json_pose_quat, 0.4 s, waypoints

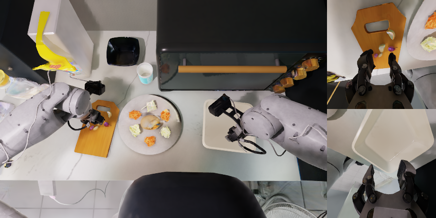R 331 -237 137, 4 3 -100, 65 -76 0, 69. L 390 283 58, 0 -3 -100, -30 -96 3, 40. Camera 188 14 877, 29 0 -96, 1 -100 0
{"right": {"position": [0.331, -0.237, 0.137], "rotation": [0.009, -0.939, -0.344, -0.024], "gripper": 0.069}, "left": {"position": [0.390, 0.283, 0.058], "rotation": [0.013, 0.989, -0.149, 0.000], "gripper": 0.040}}

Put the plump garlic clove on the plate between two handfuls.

{"right": {"position": [0.330, -0.237, 0.137], "gripper": 0.070}, "left": {"position": [0.399, 0.281, 0.046], "rotation": [0.004, 0.996, 0.081, -0.040], "gripper": 0.039}}
